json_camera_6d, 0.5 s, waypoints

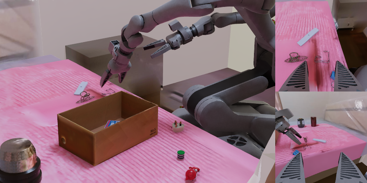R 58 -203 2238, -90 43 -8, -27 -40 88, 119. L -126 -43 2062, -30 58 76, 85 -20 49, 90. Camera 833, 0 -92 -38
{"right": {"position": [0.058, -0.203, 2.238], "rotation": [-0.345, -0.810, -0.474, -0.272, -0.397, 0.876], "gripper": 0.119}, "left": {"position": [-0.126, -0.043, 2.062], "rotation": [-0.439, -0.791, 0.425, 0.845, -0.204, 0.494], "gripper": 0.090}}

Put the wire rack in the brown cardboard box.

{"right": {"position": [0.058, -0.203, 2.238], "rotation": [-0.345, -0.810, -0.474, -0.272, -0.397, 0.876], "gripper": 0.119}, "left": {"position": [-0.140, 0.001, 2.108], "rotation": [-0.428, -0.793, 0.433, 0.855, -0.201, 0.477], "gripper": 0.091}}
